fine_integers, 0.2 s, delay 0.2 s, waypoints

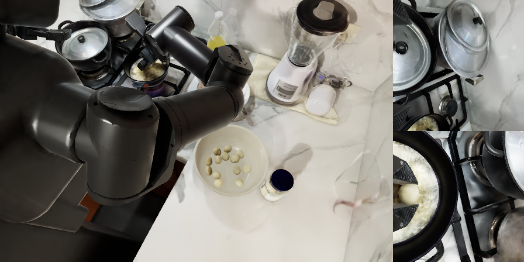R 450 103 89, 14 51 -85, 97 -26 1, 28. L 373 342 252, 79 -19 -58, -25 -97 -2, 103. Camera -80 -374 870, 40 19 -90, 42 -91 -1
45000,10349,8881,-21698,-16700,-6303,2784,37314,34191,25172,26877,-3551,13837,10300

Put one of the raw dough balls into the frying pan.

44733,10311,9688,-21628,-16764,-6280,3964,37314,34191,25172,26877,-3551,13837,10300
